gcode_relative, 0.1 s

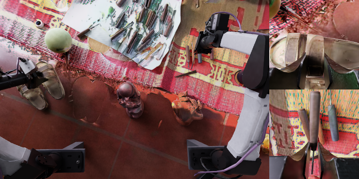R 501 -340 87, 37 -5 -93, -24 -97 -4, 15. L 359 457 116, 43 -61 -66, -82 -57 0, 30. Camera 177 12 835, 15 -1 -99, -2 -100 1

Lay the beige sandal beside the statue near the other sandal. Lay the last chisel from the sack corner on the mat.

T1 G91 G1 X1.2 Y-14.6 Z-1.4 A-0.9 B0.0 C1.9 S0.0
T2 G91 G1 X1.1 Y2.5 Z-5.5 A0.0 B0.0 C0.0 S0.0
